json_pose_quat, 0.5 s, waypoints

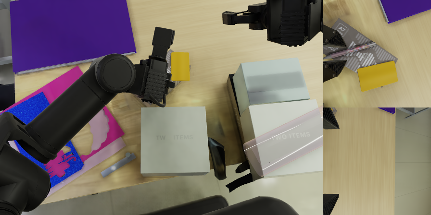R 588 -308 252, 66 0 -75, 0 -100 1, 108. L 492 -44 115, 37 -11 -92, -39 -92 -4, 26. Camera 154 17 880, 32 -7 -94, -21 -98 0
{"right": {"position": [0.588, -0.308, 0.252], "rotation": [0.002, 0.936, 0.002, 0.353], "gripper": 0.108}, "left": {"position": [0.492, -0.044, 0.115], "rotation": [0.019, 0.960, -0.200, 0.196], "gripper": 0.026}}

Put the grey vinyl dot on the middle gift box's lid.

{"right": {"rotation": [0.002, 0.936, 0.002, 0.352]}, "left": {"position": [0.457, -0.018, 0.147], "rotation": [0.029, 0.912, -0.372, 0.167]}}
